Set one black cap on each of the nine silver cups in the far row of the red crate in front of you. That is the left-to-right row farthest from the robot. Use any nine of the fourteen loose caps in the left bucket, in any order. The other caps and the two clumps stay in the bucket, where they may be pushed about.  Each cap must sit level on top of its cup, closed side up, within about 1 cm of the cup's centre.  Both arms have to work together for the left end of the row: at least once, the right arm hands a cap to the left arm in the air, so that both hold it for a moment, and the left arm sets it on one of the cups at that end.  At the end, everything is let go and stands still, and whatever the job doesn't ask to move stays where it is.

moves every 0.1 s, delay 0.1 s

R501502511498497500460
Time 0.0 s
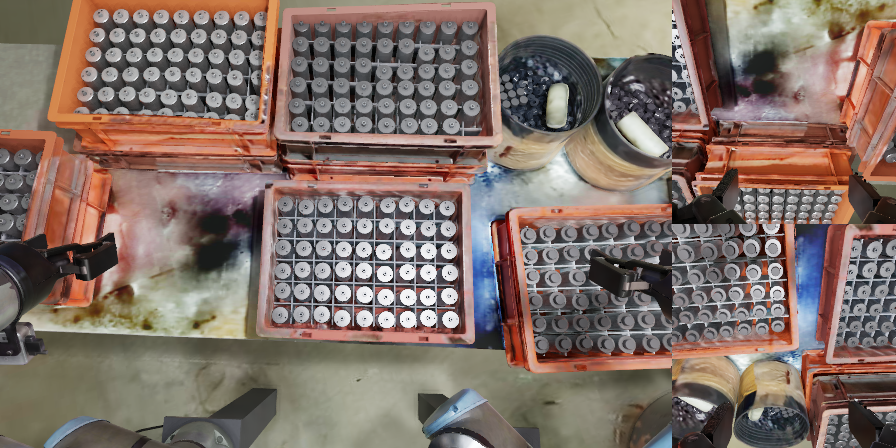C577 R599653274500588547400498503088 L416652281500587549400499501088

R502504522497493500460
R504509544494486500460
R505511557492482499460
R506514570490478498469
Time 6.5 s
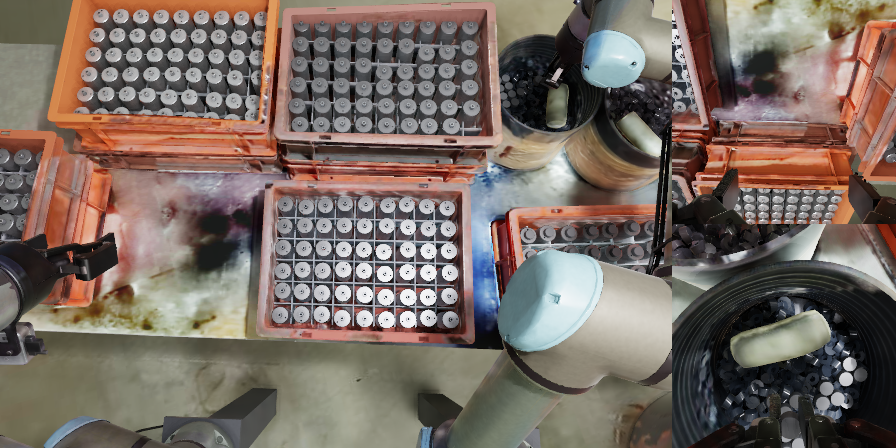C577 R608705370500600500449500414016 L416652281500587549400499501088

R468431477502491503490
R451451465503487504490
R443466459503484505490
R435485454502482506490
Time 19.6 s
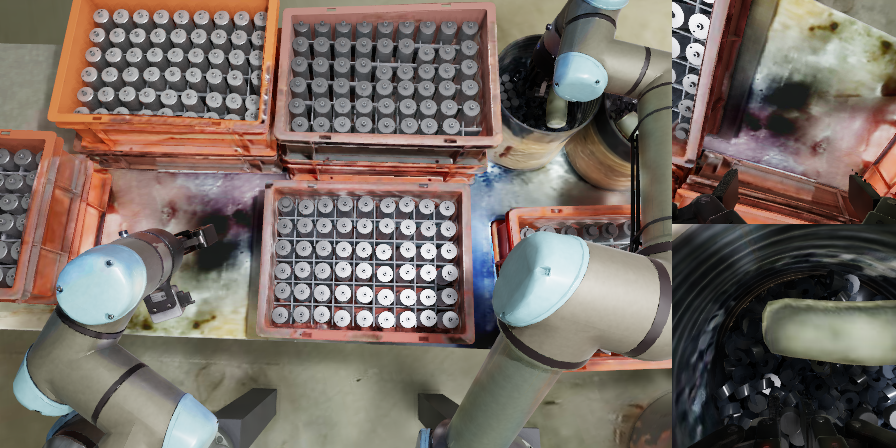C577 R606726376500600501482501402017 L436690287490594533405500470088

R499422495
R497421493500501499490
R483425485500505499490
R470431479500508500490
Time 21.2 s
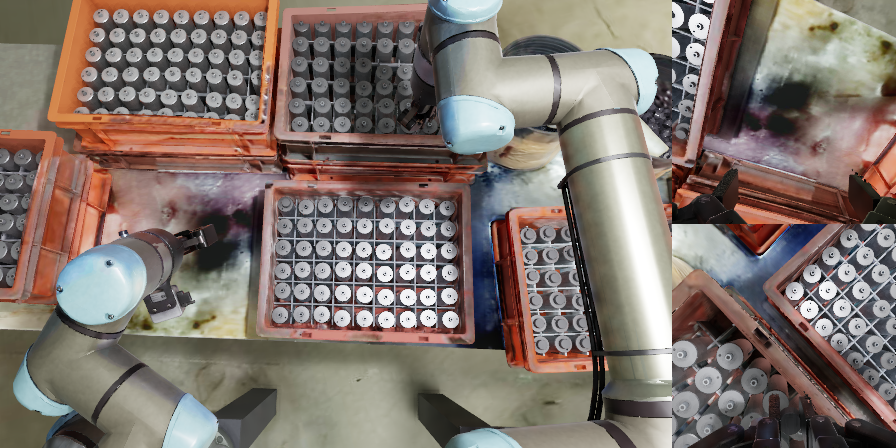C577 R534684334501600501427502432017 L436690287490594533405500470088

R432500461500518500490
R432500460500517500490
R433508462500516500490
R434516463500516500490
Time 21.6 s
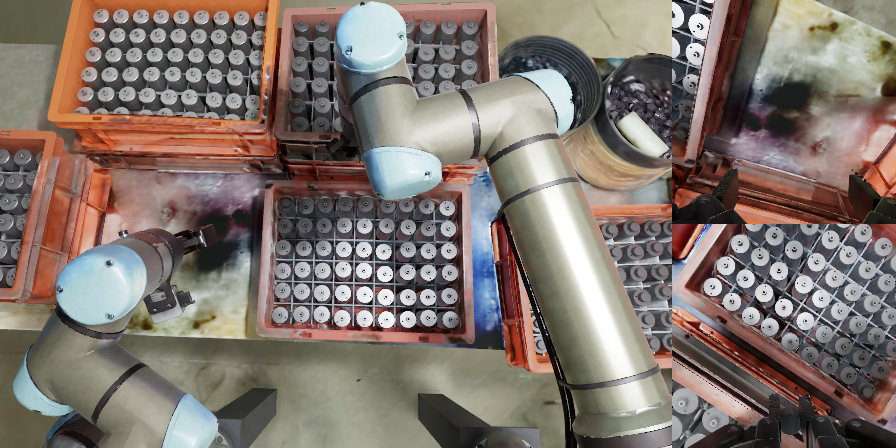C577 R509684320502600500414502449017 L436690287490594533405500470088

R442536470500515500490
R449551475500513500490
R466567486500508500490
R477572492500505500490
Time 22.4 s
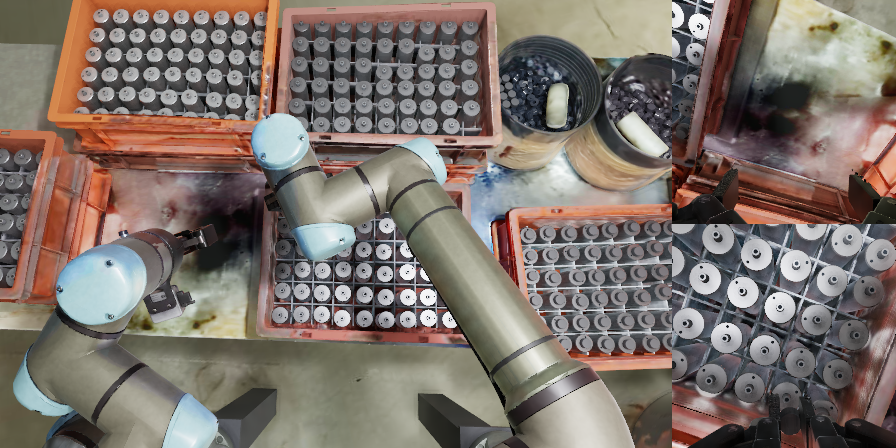C577 R487724311502600500406502466017 L436690287490594533405500470088

R500521501
R501518500
R501510500
R501504500
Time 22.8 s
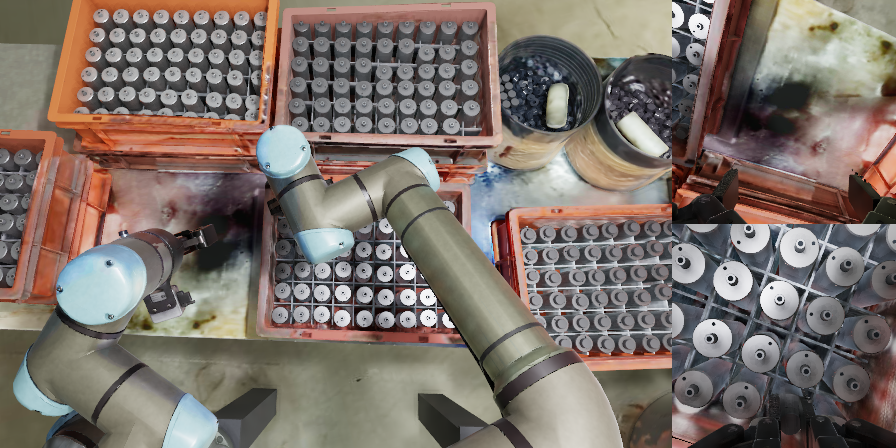C577 R487730311502600500406502466017 L436690287490594533405500470088

hold
hold
R501500500500500500514
R501500500500500500507
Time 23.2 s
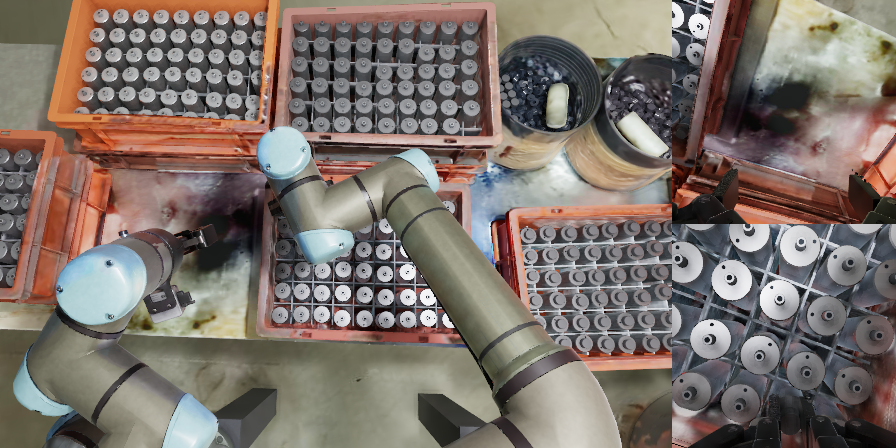C577 R487730311502600500406502466017 L436690287490594533405500470088

R501500500500500500507
hold
R501487499
R501474499
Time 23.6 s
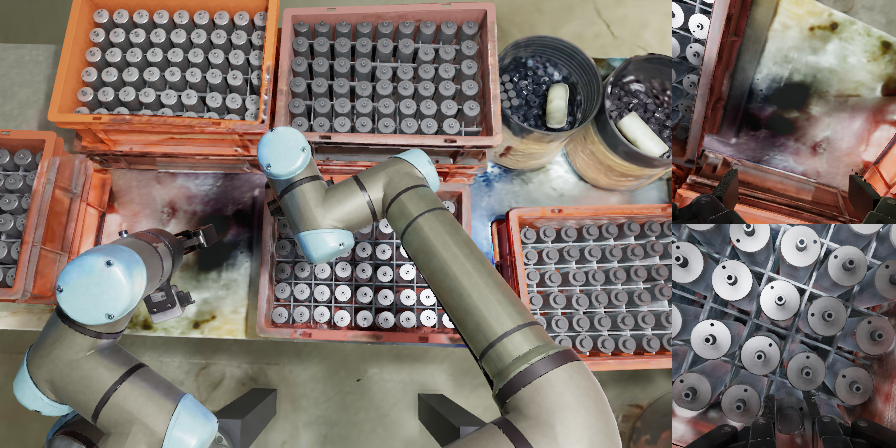C577 R487730311502600500406502466024 L436690287490594533405500470088

R501449498
R502434497
R509422500501499500500
R516422503500497500500
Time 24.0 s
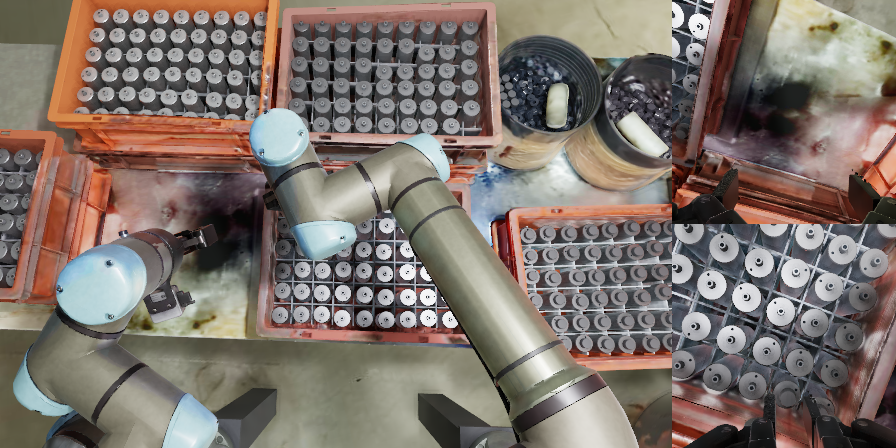C577 R488708310502600500406502466024 L436690287490594533405500470088

R533430513500495500500
R545439519500493500500
R560460528500490501500
R566473532500489501500
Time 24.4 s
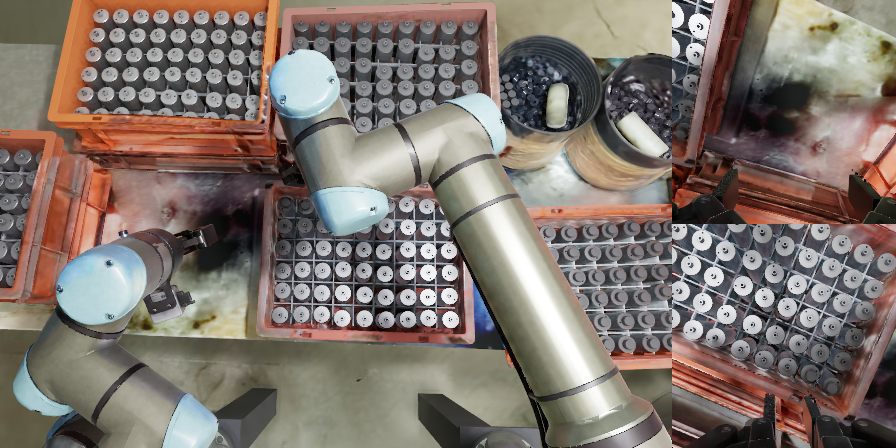C577 R503686316502600500409502458024 L436690287490594533405500470088

R571489536500488501500
R571494537501488500500
R571499537500488500500
R571500538500488500500
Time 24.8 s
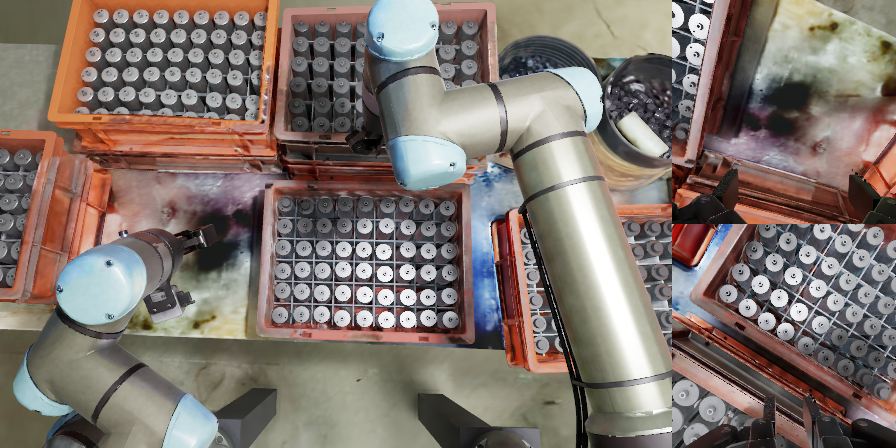C577 R529683329501600501417501444024 L436690287490594533405500470088

R572500537499488500500
R572500537500488501500
R572500537500488501500
R571501537500488500500
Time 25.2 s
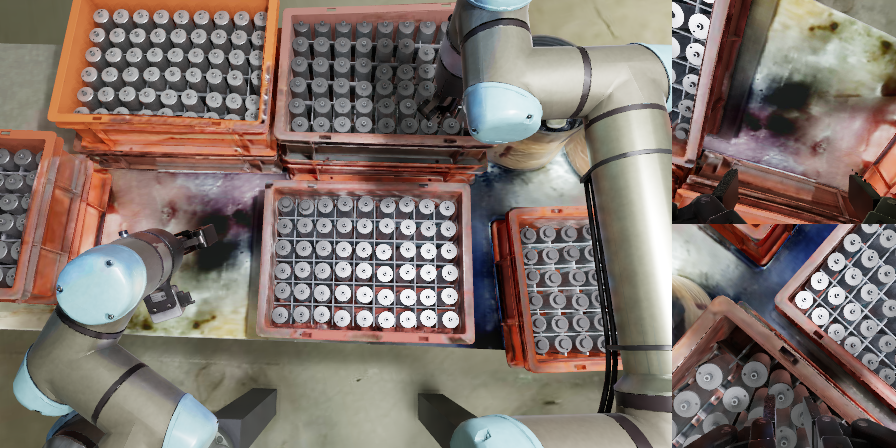C577 R556683343500600501426501432024 L436690287490594533405500470088

R571500537500488500500
R571501537499488500500
R571504537499488501500
R570509537499488500500
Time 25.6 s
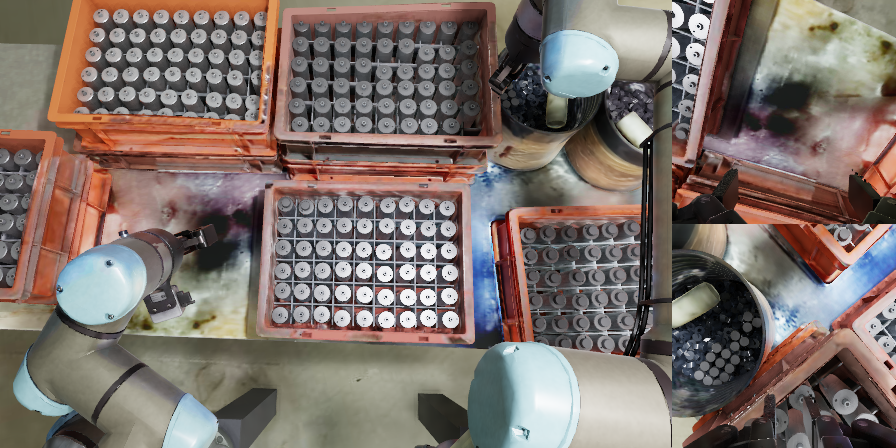C577 R582683357500600500438500422024 L436690287490594533405500470088

R564526534500489500500
R558541530500490500500
R539561520500494500500
R525570514500496500500
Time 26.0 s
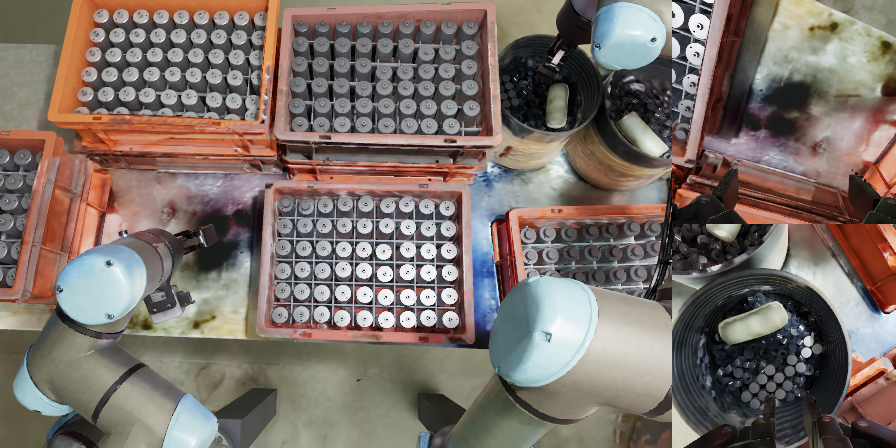C577 R603696368500600500448500415024 L436690287490594533405500470088

R508568505
R503560502
R499542499
R498531500
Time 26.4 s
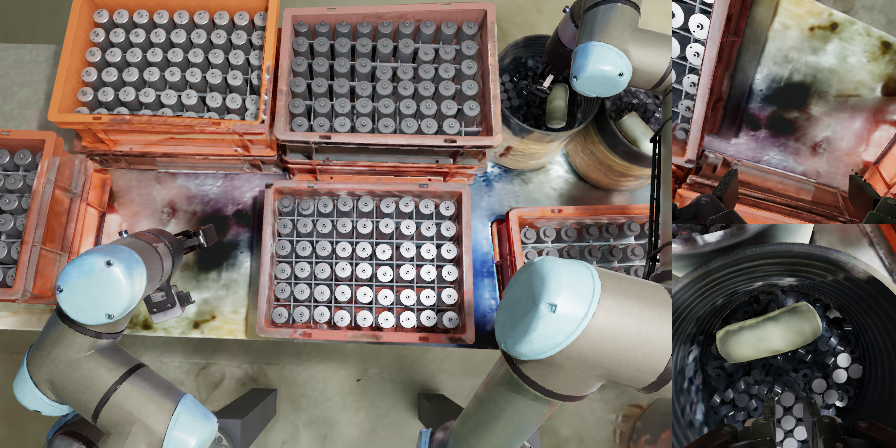C577 R605719369500600500449500414024 L436690287490594533405500470088

R499515500
R499507500
hold
hold
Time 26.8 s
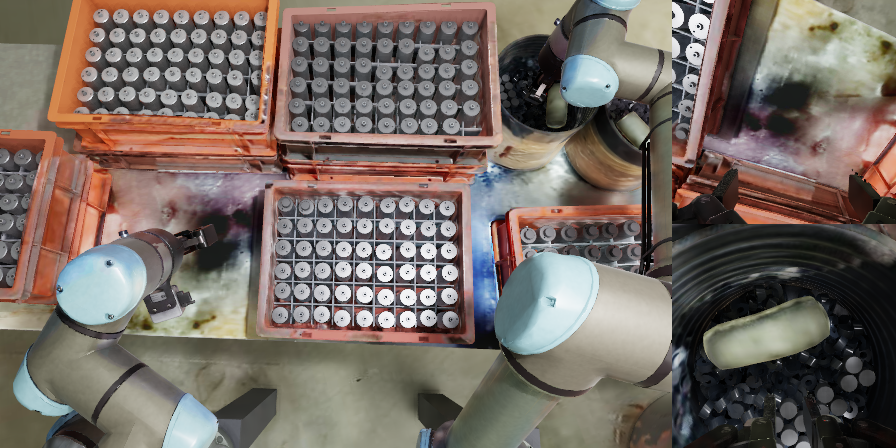C577 R605722369500600500449500414024 L436690287490594533405500470088

R499508500
R499515500
R499522500
R499524500
R499521500
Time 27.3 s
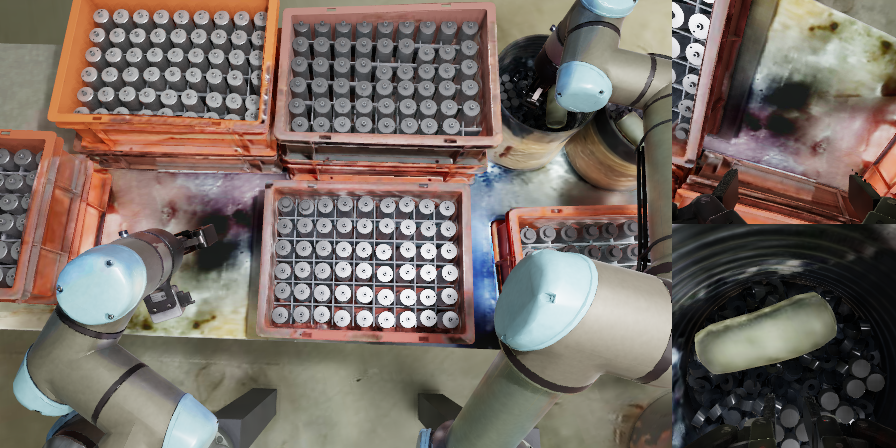C577 R605728369500600500449500414024 L436690287490594533405500470088

R499517500
R496511501
R494508503
R492504504
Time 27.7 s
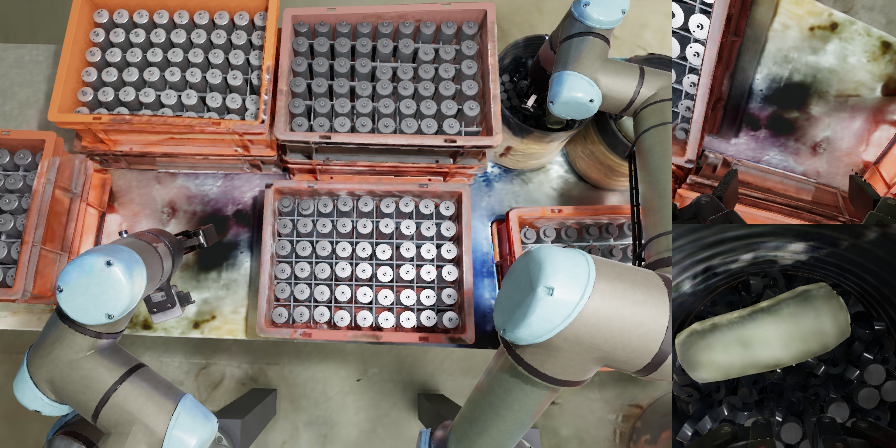C577 R604733369500600500449500414024 L436690287490594533405500470088

R492502505
R495500503
R497500501
hold
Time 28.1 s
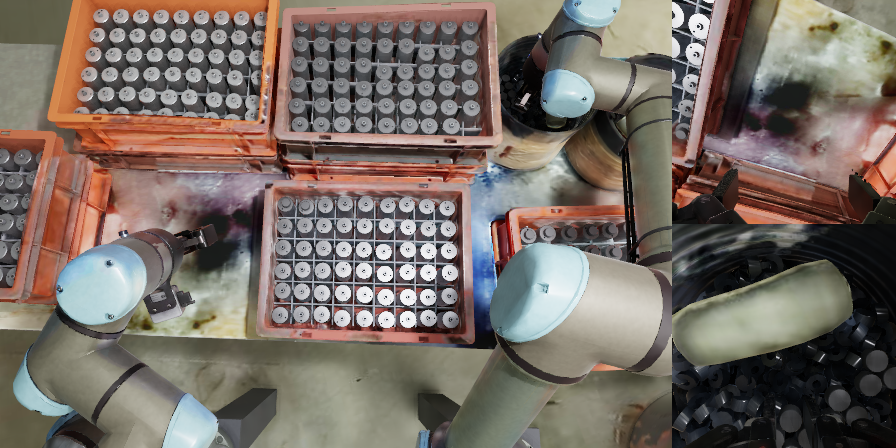C577 R602733370500600500449500414024 L436690287490594533405500470088

hold
R499500500500500500476
R499501500500500500476
R500500500500500500478
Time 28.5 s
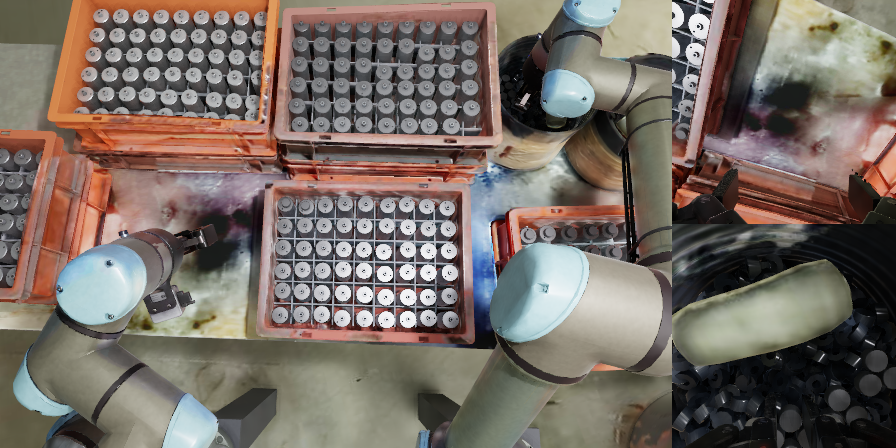C577 R602733370500600500449500414017 L436690287490594533405500470088

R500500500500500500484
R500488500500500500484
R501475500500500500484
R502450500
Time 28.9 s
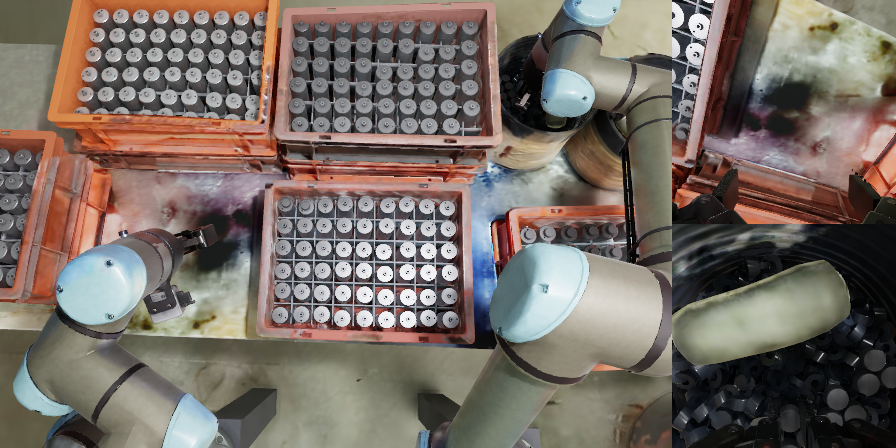C577 R602730370500600500449500414017 L436690287490594533405500470088

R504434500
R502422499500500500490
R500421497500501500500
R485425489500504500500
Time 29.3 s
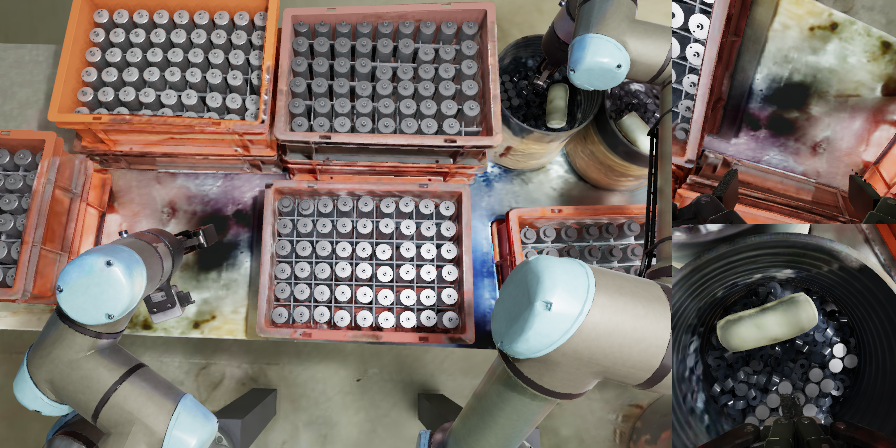C577 R603705370500600499449499414000 L436690287490594533405500470088

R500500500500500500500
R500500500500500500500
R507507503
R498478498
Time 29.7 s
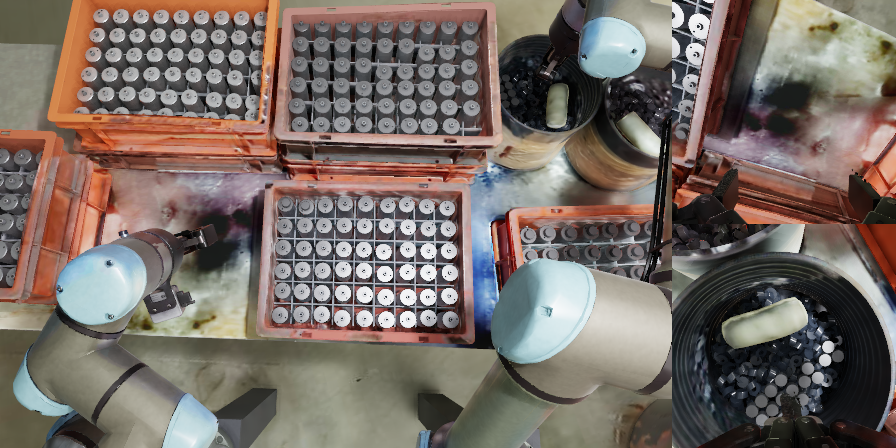C577 R602698369500600499448499415000 L436690287490594533405500470088

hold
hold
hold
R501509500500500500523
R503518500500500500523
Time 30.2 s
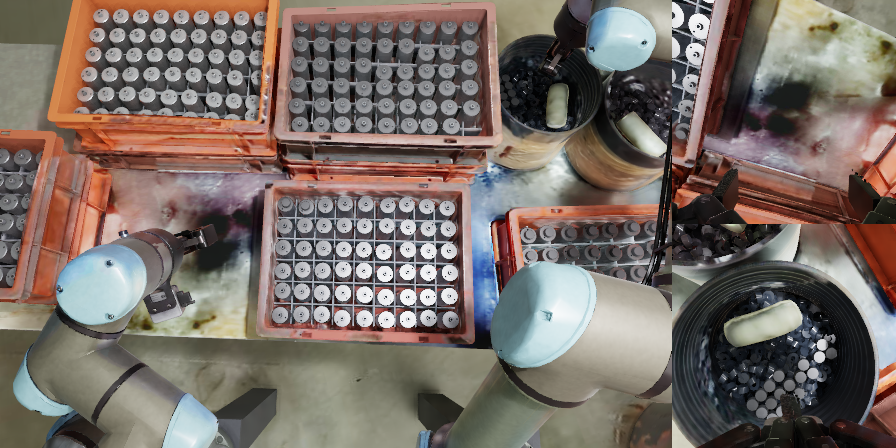C577 R602699369500600499448499415001 L436690287490594533405500470088

R505535500500499500522
R507546501501499500510
R507548501
R507543500
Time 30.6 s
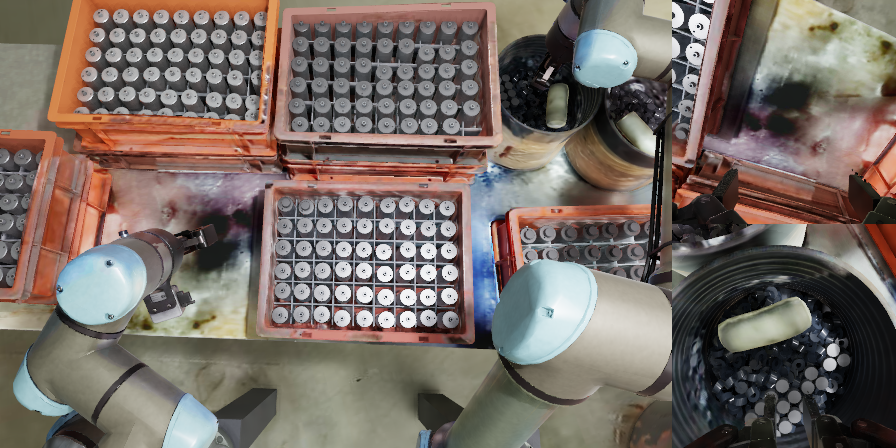C577 R603713369500600500449501414023 L436690287490594533405500470088

R505531500
R504523500
R502511500
R502506500
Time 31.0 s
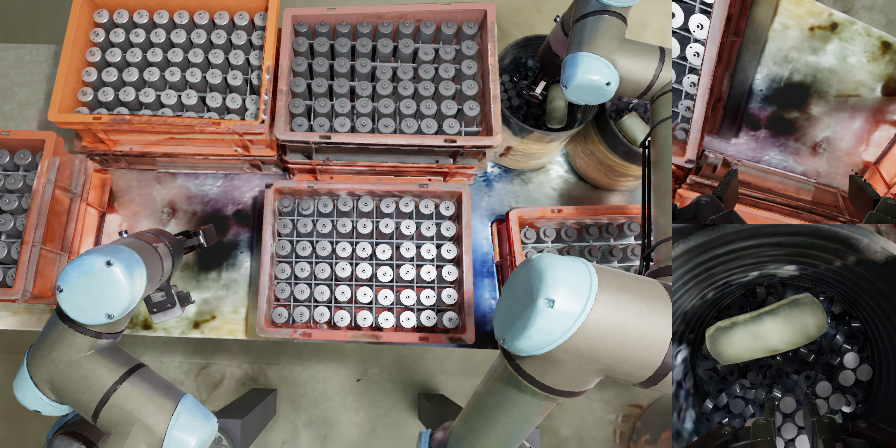C577 R605721369500600500449500414023 L436690287490594533405500470088

R501502499
R501502500
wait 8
R500507500
R500514500
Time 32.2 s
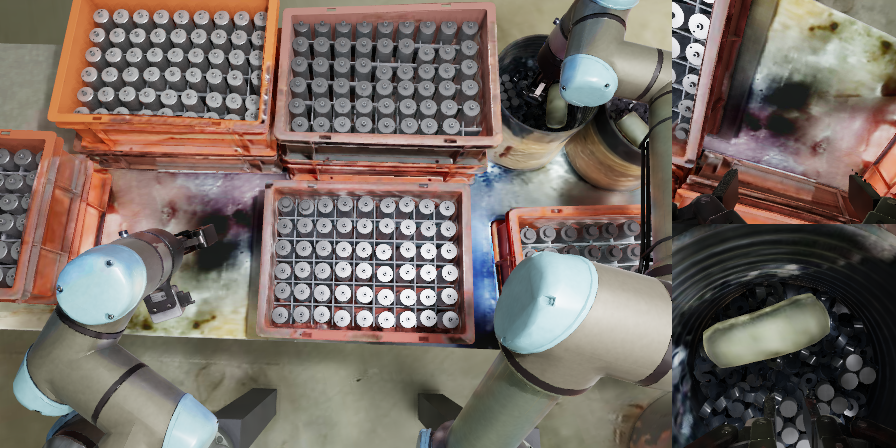C577 R605722369500600500449500414023 L436690287490594533405500470088

R500522499
R500524499
R500520499
R500516499
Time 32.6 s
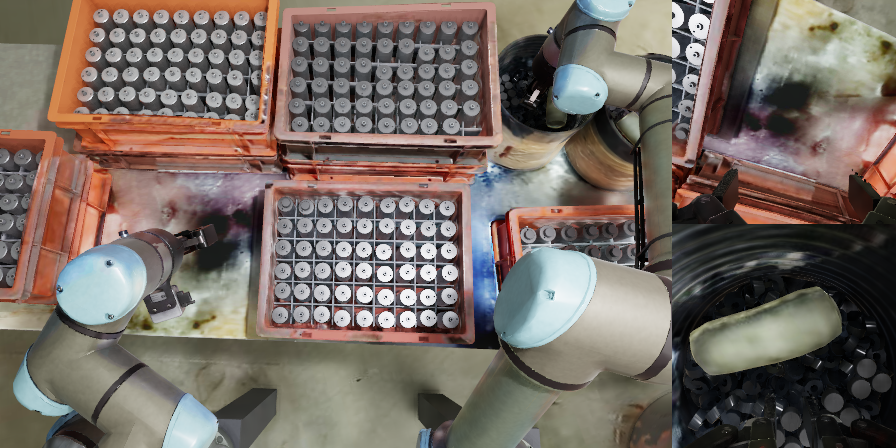C577 R605730369500600500449500414023 L436690287490594533405500470088

R497511501
R495508502
R492504504
R492501504
